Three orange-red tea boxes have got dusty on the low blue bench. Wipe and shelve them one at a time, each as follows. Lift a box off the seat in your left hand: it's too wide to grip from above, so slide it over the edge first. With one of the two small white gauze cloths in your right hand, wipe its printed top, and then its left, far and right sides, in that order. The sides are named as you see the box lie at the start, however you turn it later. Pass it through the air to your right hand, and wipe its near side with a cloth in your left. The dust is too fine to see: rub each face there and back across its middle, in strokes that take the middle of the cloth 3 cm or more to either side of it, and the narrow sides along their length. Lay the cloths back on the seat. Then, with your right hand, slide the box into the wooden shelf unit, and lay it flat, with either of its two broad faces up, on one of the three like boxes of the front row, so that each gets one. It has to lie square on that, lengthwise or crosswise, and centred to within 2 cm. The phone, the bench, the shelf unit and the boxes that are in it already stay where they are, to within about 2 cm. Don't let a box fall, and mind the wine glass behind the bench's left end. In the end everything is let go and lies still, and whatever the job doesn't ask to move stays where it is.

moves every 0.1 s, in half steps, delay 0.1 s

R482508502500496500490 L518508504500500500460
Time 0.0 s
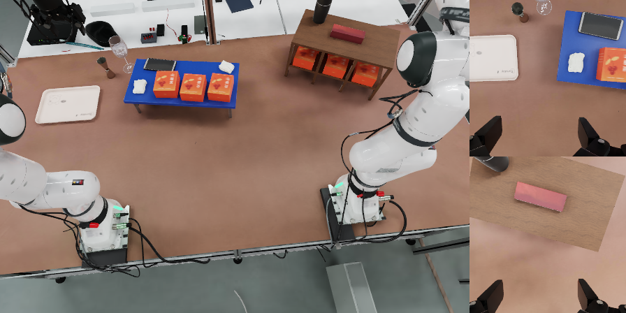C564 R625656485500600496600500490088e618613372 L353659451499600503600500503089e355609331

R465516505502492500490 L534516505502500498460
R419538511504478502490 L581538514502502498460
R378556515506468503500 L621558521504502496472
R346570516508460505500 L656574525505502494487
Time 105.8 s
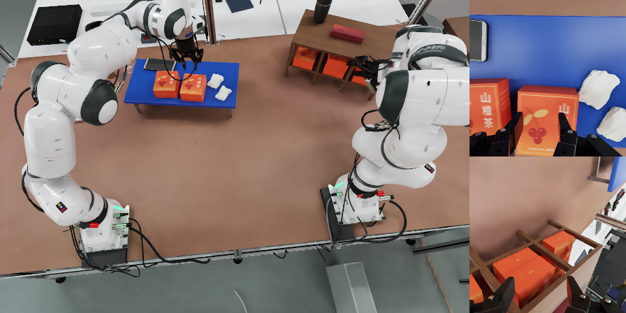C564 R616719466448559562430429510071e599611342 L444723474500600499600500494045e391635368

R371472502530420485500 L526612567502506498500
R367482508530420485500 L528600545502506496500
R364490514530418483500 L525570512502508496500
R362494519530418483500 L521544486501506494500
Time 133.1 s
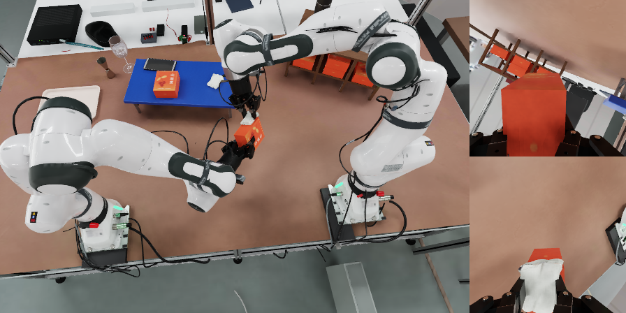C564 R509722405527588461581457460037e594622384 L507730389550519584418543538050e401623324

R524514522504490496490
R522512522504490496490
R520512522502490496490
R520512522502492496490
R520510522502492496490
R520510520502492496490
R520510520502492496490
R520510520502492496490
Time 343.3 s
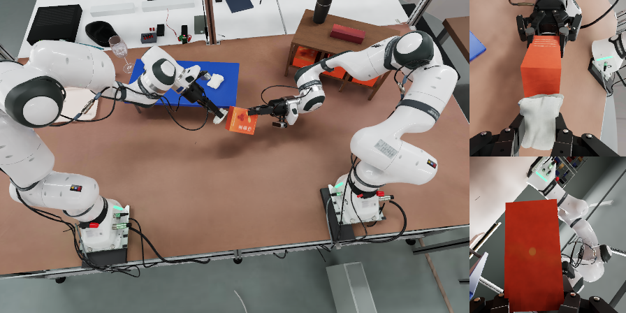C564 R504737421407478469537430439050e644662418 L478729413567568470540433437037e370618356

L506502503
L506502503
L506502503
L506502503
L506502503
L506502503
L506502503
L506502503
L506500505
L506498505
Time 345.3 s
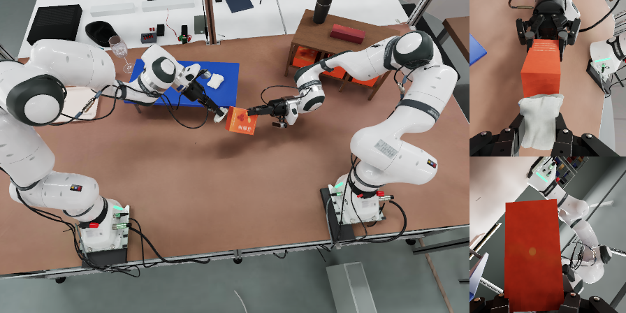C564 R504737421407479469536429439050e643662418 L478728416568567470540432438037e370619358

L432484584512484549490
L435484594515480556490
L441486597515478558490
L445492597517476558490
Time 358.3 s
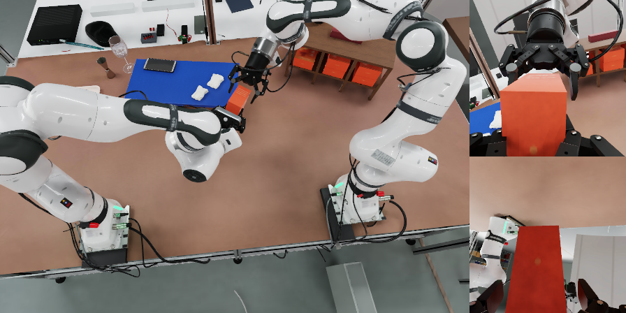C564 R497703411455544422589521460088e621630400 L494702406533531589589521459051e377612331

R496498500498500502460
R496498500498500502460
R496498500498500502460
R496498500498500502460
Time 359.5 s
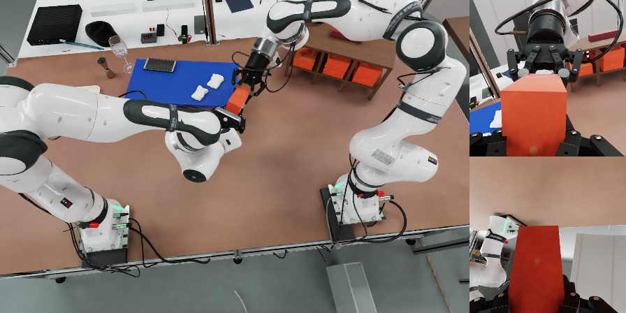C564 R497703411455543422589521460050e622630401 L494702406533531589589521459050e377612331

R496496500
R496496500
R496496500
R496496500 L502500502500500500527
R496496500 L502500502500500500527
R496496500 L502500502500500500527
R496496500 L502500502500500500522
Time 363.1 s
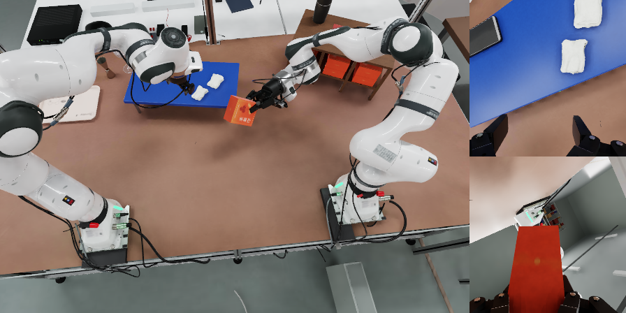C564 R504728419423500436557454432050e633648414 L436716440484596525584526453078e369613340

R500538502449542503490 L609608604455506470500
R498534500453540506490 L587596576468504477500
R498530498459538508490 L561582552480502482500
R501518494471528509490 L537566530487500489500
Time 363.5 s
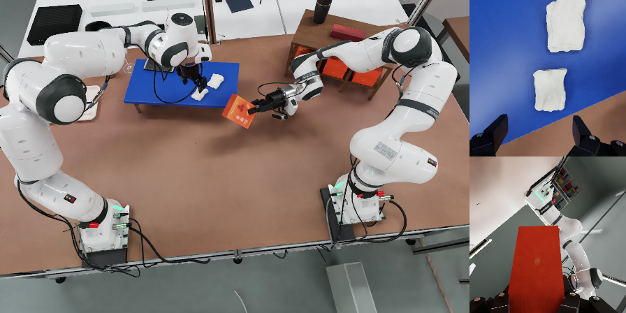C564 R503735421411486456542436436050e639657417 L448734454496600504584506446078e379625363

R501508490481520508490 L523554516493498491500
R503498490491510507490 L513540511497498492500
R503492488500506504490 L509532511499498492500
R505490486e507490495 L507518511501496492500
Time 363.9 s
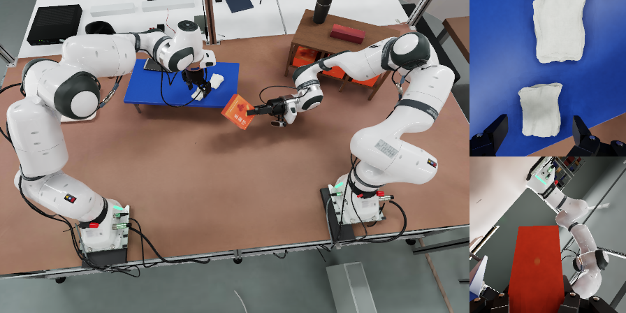C564 R503738422408478467538429440050e642664420 L451745455497600499584502445078e383631370

R505490486 L505508511501496494500
R505492484 L503500508501496494500
R506492482 L501494508501496494500
R507492485 L501494508501496494500
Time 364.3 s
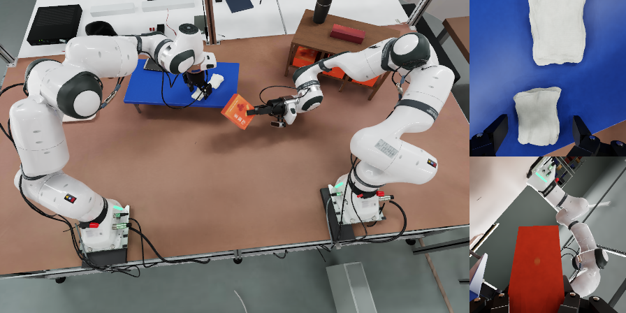C564 R503738422408477468538430440050e643664420 L451747455498600499584502445078e383632371

R505492490 L501494508501496494500
R504496496 L501494508501496494500
L501494506
L502494502
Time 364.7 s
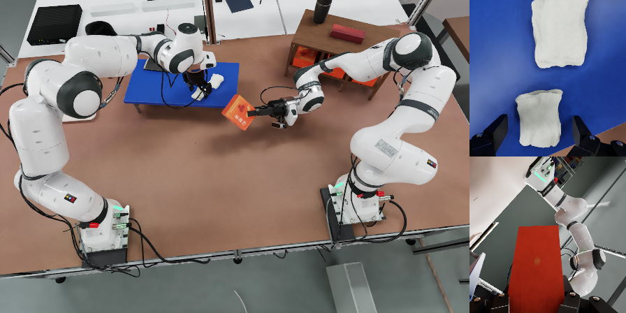C564 R503737420408477468538431439050e644664419 L451747456499600500584501446078e383632371

L502496498
L502498496
L500498496
hold
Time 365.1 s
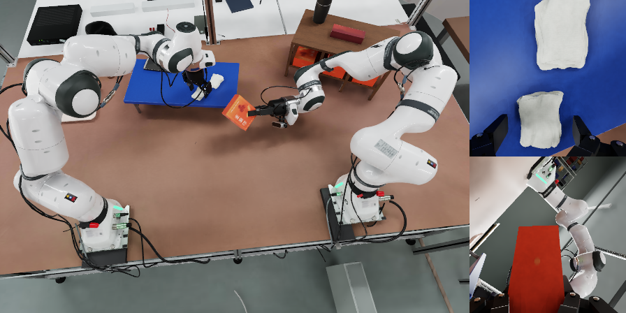C564 R504737420408479468538431438050e644662419 L452747457500600499585499447078e382632371

hold
hold
hold
hold
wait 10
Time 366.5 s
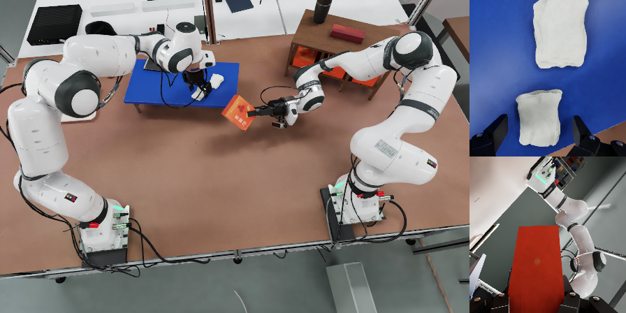C564 R503737420408479467538431438050e643662419 L452747456500600499585499447078e382632371

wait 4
L502500502
L504500504
L505500507
L507500509
L507500509
L507500509
L507500509500500500460
L507500509500500500460
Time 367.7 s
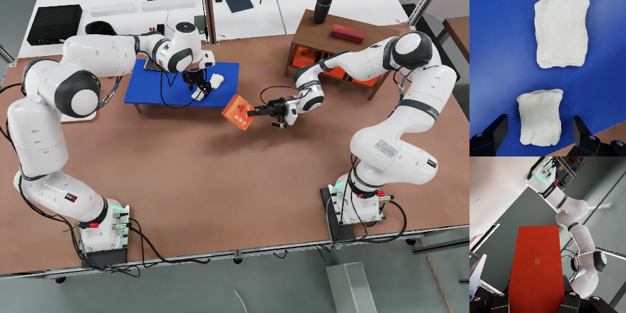C564 R503737420408479468538431439050e643663419 L451747456500600500585500447077e382631371

L507500509500500500460
L507502509500500500460
L505504507500500502460
L504506504498502502462
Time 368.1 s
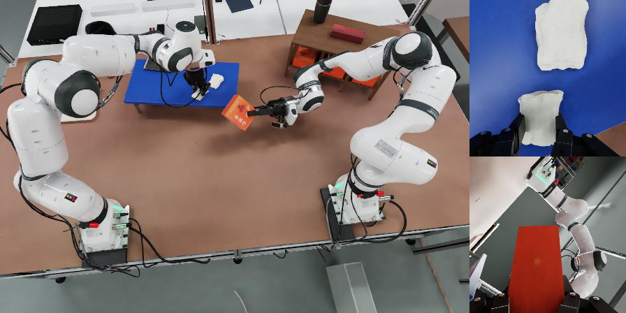C564 R503737420408478468538431439050e643663419 L452746457501600500585499447037e382632371

L504508502498502502463
L502506500498502502463
L502504500
hold
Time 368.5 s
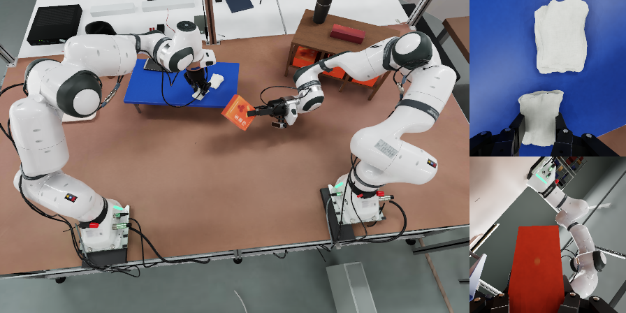C564 R503737420408478468538431439050e643663419 L452746458501600499585499447037e382632372

hold
hold
L496492500
L496484500
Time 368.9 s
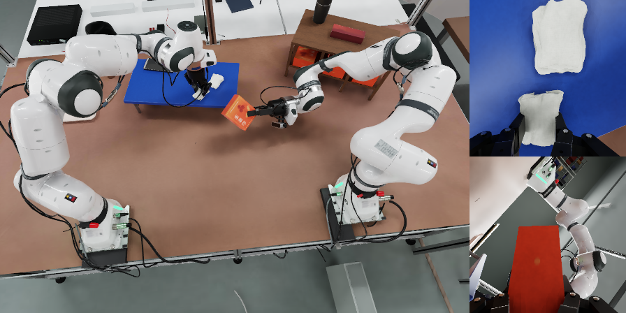C564 R503737420408478468538431439050e643663419 L453747458500600499584499446037e383633372

L498450498
L500418496500500498490
L522396482497504484490
L544388464493508467490
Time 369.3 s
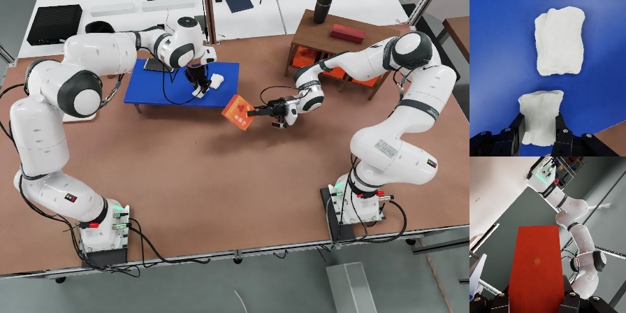C564 R503737420408478468538431439050e643663419 L453742459501600499584499446037e382632371

R502498498 L570402442489514447490
L581420427484518434490
R504498498 L586440422483520426490
R504498498 L588452420485520424490
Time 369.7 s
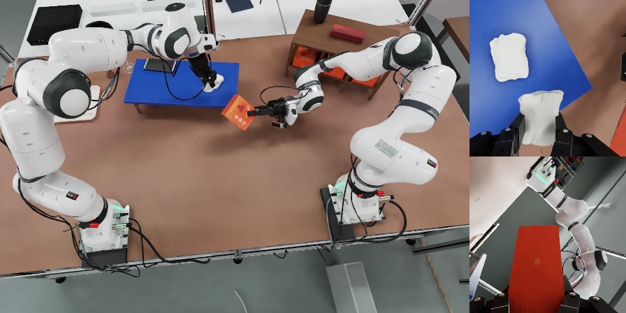C564 R503737420408478468538431439050e643663419 L468727452528595489575472440037e378628368

R504500498 L588456422487518424490
R506500499 L587456424487516426490
R504500498 L568464438489512441490
R504500496 L550474454492508455490
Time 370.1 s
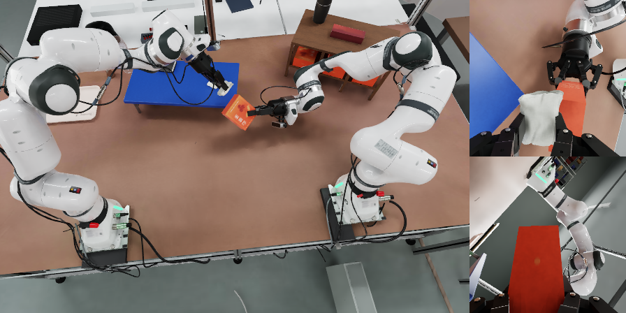C564 R503737421408478468538431439050e643663419 L484719440562575475549439437037e373627369

R504500496 L528490475496502474490
R503500494 L513498487499498486490
R502500496 L507506493501496494490
R502500496 L507508495
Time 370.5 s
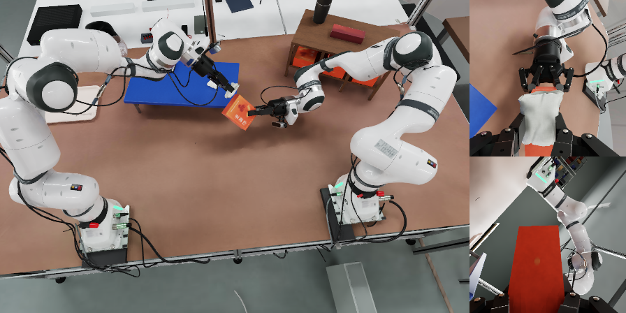C564 R504737421408478468538431439050e644663419 L490717436571564470536431438037e371628371

L509510495
L513514495
L519518494
L523522494
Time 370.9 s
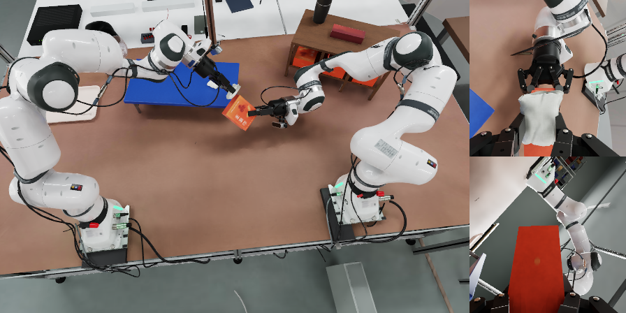C564 R504737420408478468538431439050e644663419 L491718435571564470536430438037e371628372

L525522494
L523520494
L516512497
L512506501
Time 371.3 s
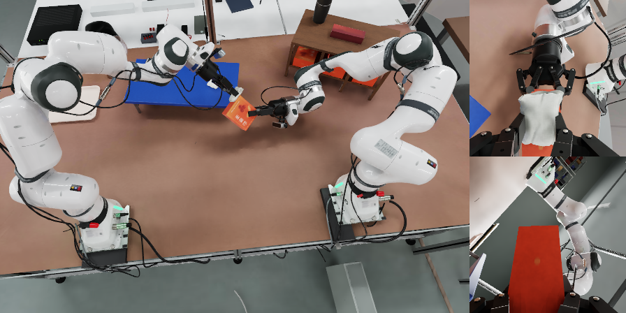C564 R504737420408478468538431439050e644663419 L494721434571564470536430438037e373630373

L508502503
R496496500 L508502503
R496496500 L508502503
R496496500 L508502503
R496498500 L506502501
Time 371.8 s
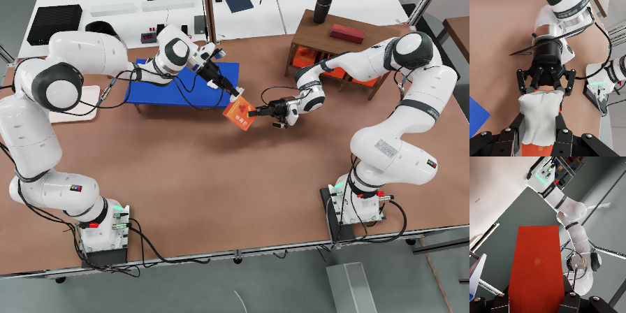C564 R504738420408478468538431439050e644663419 L495721434571564471536431438037e373630373

R496498500 L504502498
R494498497 L502504496
R494498495 L503504494
R494498495 L503504494
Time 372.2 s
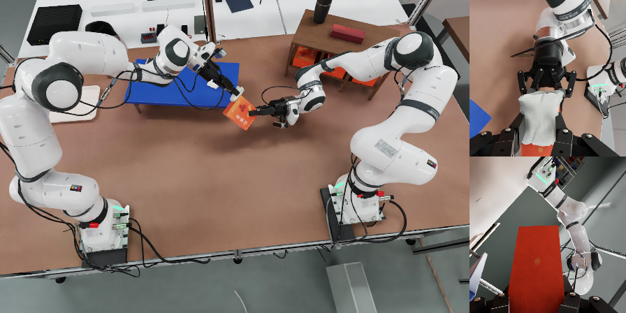C564 R505738421408478468538431438050e644663418 L495721435572564472537431438037e373630373

R494498495 L497506490
R494498495 L492508483
R494498495 L477516468
R494498495 L464522453
R494496497 L450530437
R494494501 L435536422
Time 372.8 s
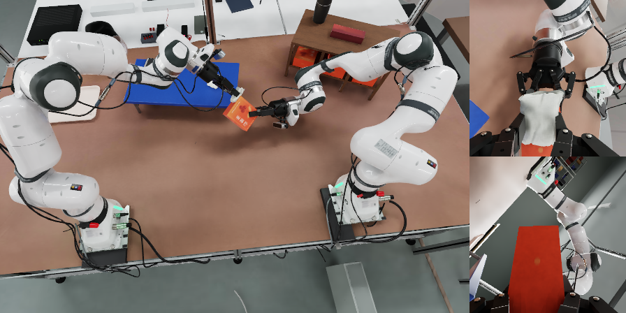C564 R505738420408479467538430439050e644663418 L495721434574562472536430438037e372629373

R495492510 L426542413499502506490
R499492516 L420544406499504508490
R500492520 L426542411499504510490
R500492520 L435536420499504510490
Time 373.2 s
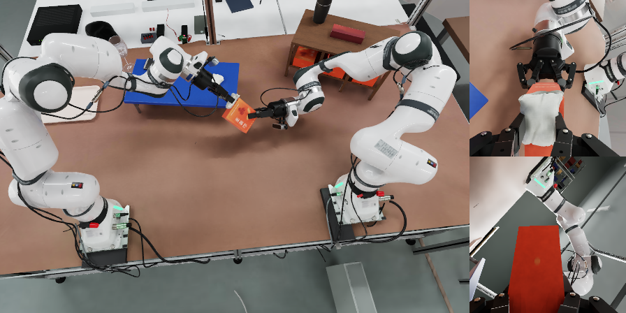C564 R504738418408480466538431439050e643662419 L489725427575560473535429439037e369626369

R501492516 L450524437499504508490
R501492512 L463518448499504508490
R501494508 L470514455499504506490
R501496506 L476512460499504506490
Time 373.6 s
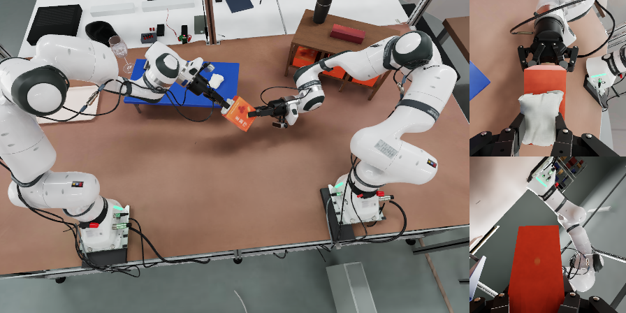C564 R504738420408480466538431438050e643662418 L485727423574562473536430438037e368623366

R500498504 L476512460499504506490
L478512460499504506490
L478512460499504506490
L478512460497504506490
L478512460497504506490
L478512460497504506490
L474514455497504506490
L472514453498504504490
L465518445
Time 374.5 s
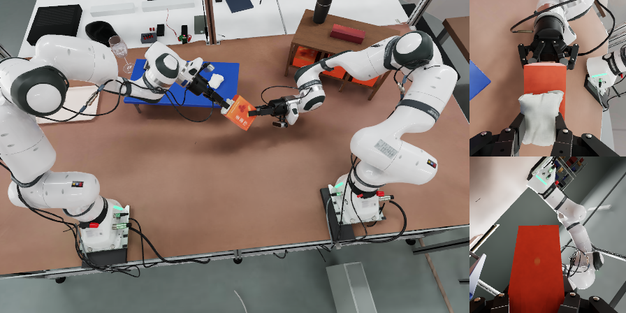C564 R504737420408479467538431438050e643662418 L485727423574562473536430438037e368623366

L460522436500502504490
L460522436
L462522438499502506490
L467518445499504506490
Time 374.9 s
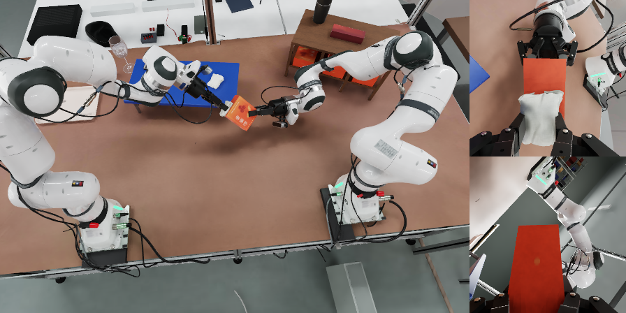C564 R504737420408479467538431438050e643662418 L483728421575561474535430438037e367622364

L470514453497504506490
L474512457497504506490
L476510460497504506490
L478510460497504506490
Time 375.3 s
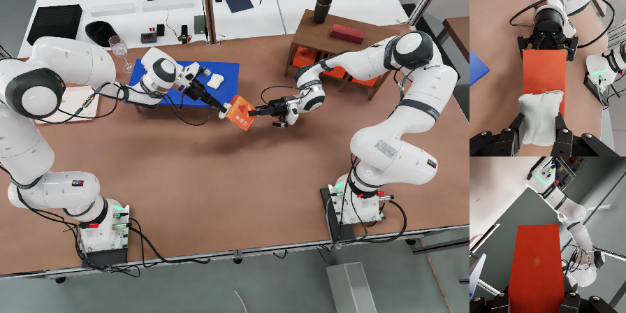C564 R504737420408478467538431438050e643662418 L482729419575561474536430438037e367621363

L478510460497504506490
L478510460497504506490
L478510460497504506490
L477510462497504506490
L477510462497504506490
L477510462497504506490
L478512458
L476512456498502504490
L474514453500500502490
L471516449
L473516449
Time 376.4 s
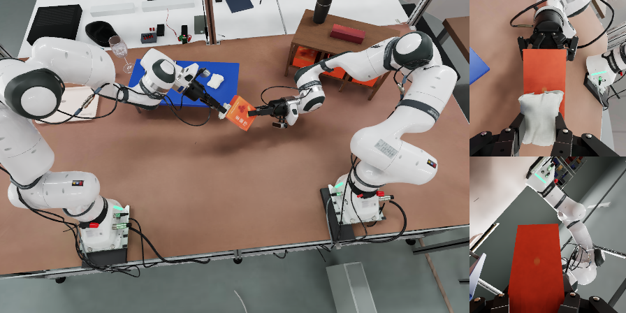C564 R504737420408478468538431439050e644663419 L482729419576561475536430438037e367621362

L472516451
L474514455499502506490
L476512458
L478512460
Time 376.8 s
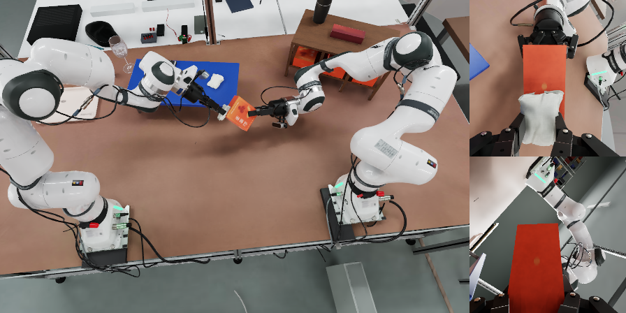C564 R504737420408478468538431439050e644663419 L481729418576561476536430438037e367620361

L478510460500504504490
L479510462500504504490
L479510462500504504490
L479508464498504504490
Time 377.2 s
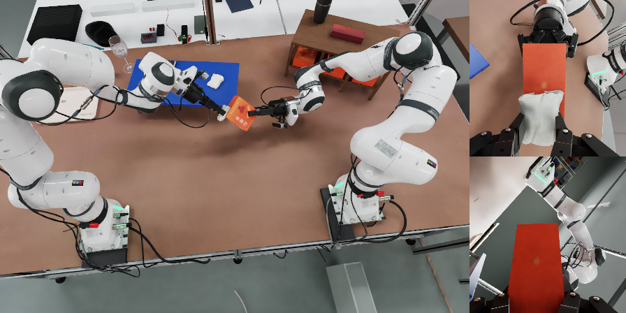C564 R504737420408478468538430439050e644663419 L481730417576561476536431438037e367620361

L479508464498504504490
L479508464498504504490
L479508464498504504490
L481506464498504504490
L487504471
L494500477500502504490
L512492497
L531482515502500502490
R500500496 L549472537
R499504490 L565464554
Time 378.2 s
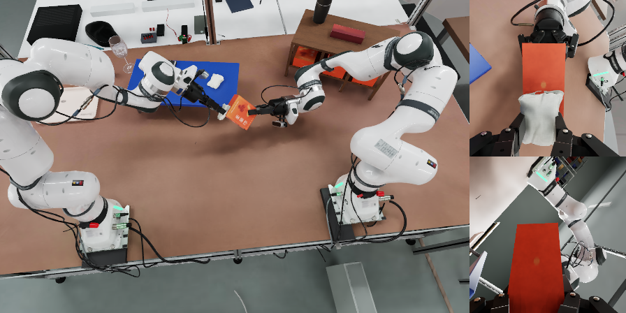C564 R504737422408478469538431438050e644663418 L481729419576561478537432437037e367621362

R497506484 L578460569
R494508477498494498490 L583460580
R490510473498492498490 L577466575
R490510473498492498490 L566472564494500499490
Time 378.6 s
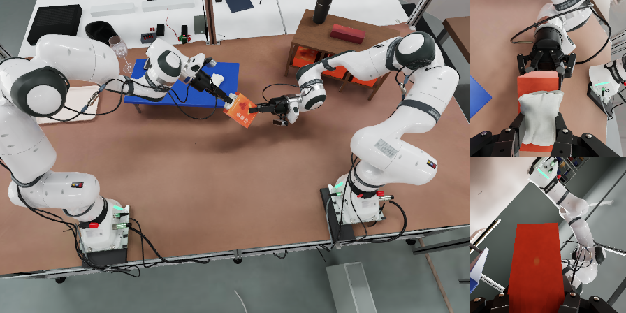C564 R505736424407477470537431437050e645663418 L489722429575562479537433435037e369624366

R491510471498492498490 L548484541494500499490
R491510469498492498490 L536492523494502499490
R489510467498492498490 L526498506494502501490
R489510467498492498490 L520500500496502504490
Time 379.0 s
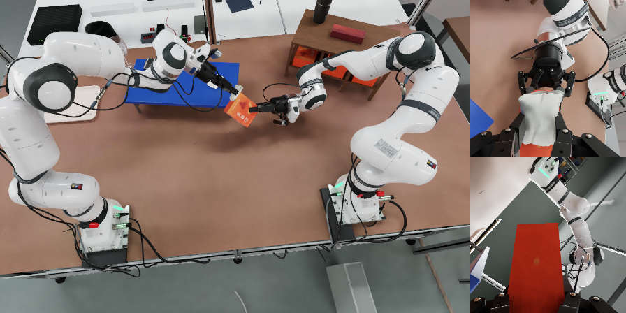C564 R505736425407478470537431437050e646663418 L494720436576561479536432436037e371628371

R487510465498490498490 L518500498
R487510465498490498490 L518500498
R487510465498490498490 L518500498
R487510465498490498490 L518500496
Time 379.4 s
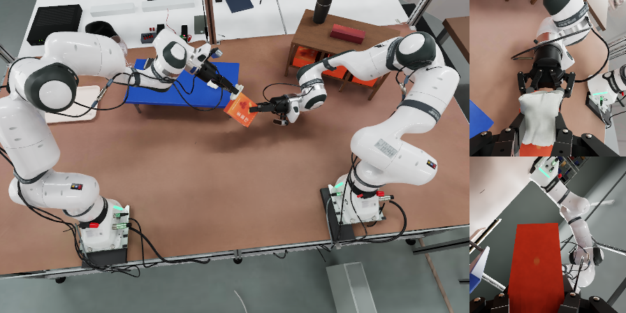C564 R506736425407477471537431437050e646663418 L495719436576561479536432436037e371628371

R487510465498490498490 L516500496
R487510465498490498490 L516500496
R487510465498490498490 L508494499
R487510465498490498490 L500488502
R487510465498490498490 L473476514497498512490
R487510465498490498490 L446466523498496520490
R493514469498492496490 L412468540502490542490
R502516478497494492490 L385472552504484563490
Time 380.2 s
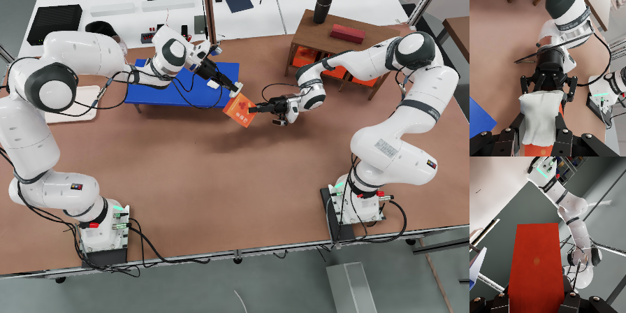C564 R504735423408477469538432438050e645663418 L493718439574564480539434437037e371627371

R539516510488506479490 L370474556509480577490
R575516539479516466490 L368476558510476583490
R618514569472534451490 L370504556510474583490
R653512582469544441490 L374534559511474579490
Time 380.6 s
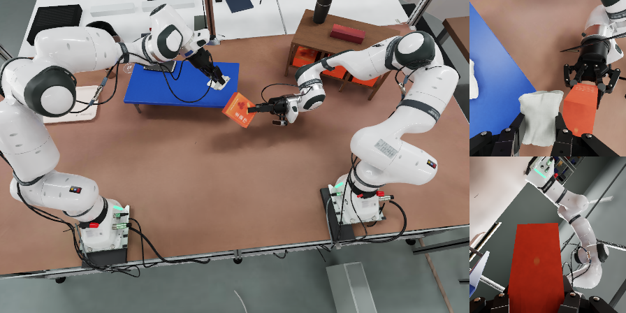C564 R505735425406479473533425442050e646660416 L477717448549587488565455438037e373625366

R675514586467556441490 L382582557509474573490
R681520581469562443490 L388620558510476569490
R674528574470570453490 L411624550507480557490
R662532571473574463490e466366370 L430614544504484545490
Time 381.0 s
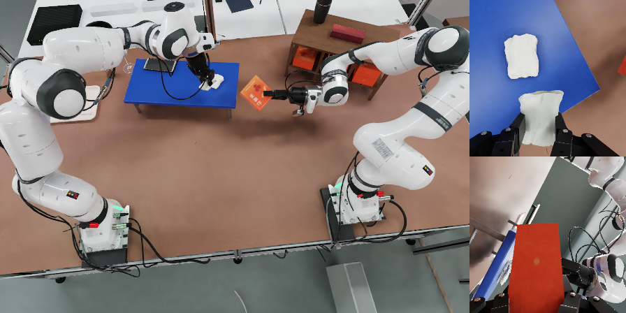C564 R525732444400495505502413451050e654642401 L462729455516599497581485444037e378627367

R644532570476576480490e473408403 L451580536503488530490
R634532571481578490490 L461550529502490520490
R620526571482578502490 L466526523503490514490
R612516573485578513490 L468514521505492511490
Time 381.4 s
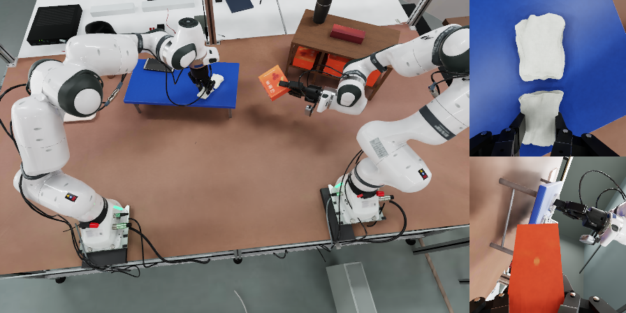C564 R544734457410505544479407469050e654630388 L458745457505600497584494446037e383634373

R604512570484578521490 L468506519505492511539
R600512570485578529490 L468502519507494511539
R592516565483576535490 L468502517507494511539
R589520562480574538490 L468500517505494511532
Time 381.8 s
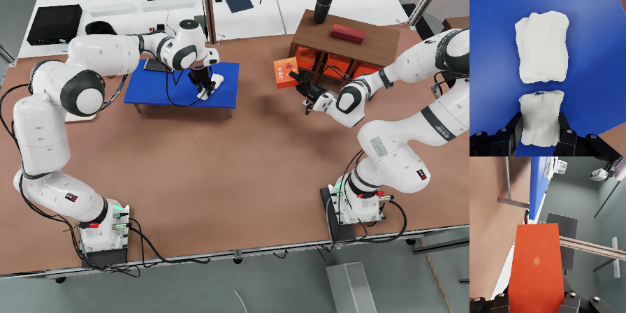C564 R556733470434501575483403486050e657632387 L458747458504600497584495447050e383635374

R580530552481564534490 L468490515505492511520
R573536541483554531490e588612526 L470480517505492511508
R558540523488536517490e577598515 L470448517505492511500
R547538510491524509490 L468418515505494511500
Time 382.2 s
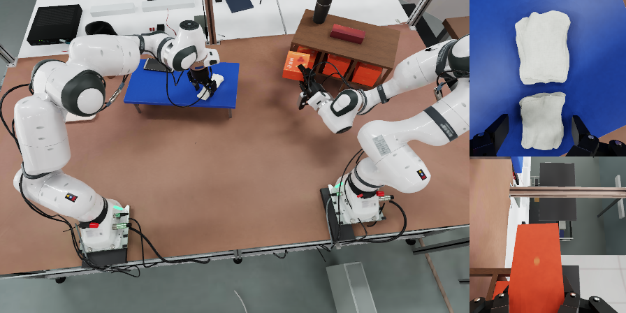C564 R566733479460497591500400497050e666643391 L458747458505600497584495447076e383635374

R538532505494514501490 L457388510505494511500
R532522501496510498490 L444368503503494510500
R524516498499506494490e533534487 L408368494503494510500
R519514494499504494490e534532485 L375378486501494510500
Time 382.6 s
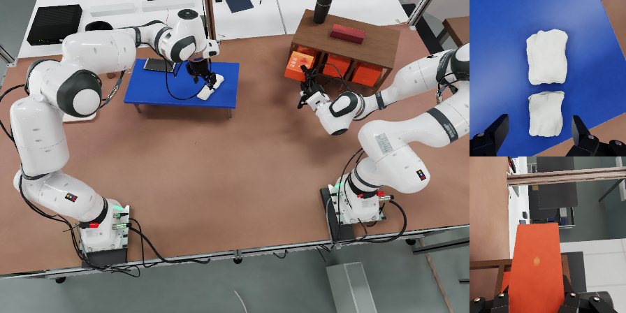C564 R569736480466498594505400499050e673651392 L457735460504600499585496447076e382632371

R515514491499502494490 L373408484499494508500
R511514491499500494490 L379438479497496506500
R507512491 L410466476495496506500
R505508490e521520488 L436482474495496506500
